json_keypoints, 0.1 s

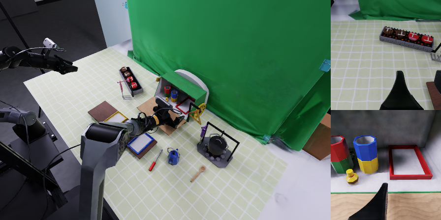R 528 -81 65, 94 0 -35, 0 -100 1, 84. L 275 353 221, 81 3 -58, 3 -100 0, 45. Camera 125 -444 698, 45 48 -75, 74 -68 0
{"right": {"points": [415.1, -81.1, 107.1, 527.5, -29.3, 64.8, 527.6, -133.0, 65.4]}, "left": {"points": [177.1, 349.7, 290.4, 275.9, 320.8, 220.8, 273.8, 385.4, 221.0]}}

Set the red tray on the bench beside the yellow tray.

{"right": {"points": [419.8, -78.1, 107.2, 531.3, -24.9, 64.2, 532.9, -129.3, 65.7]}, "left": {"points": [177.0, 349.5, 290.3, 275.7, 320.8, 220.5, 273.7, 385.1, 220.8]}}
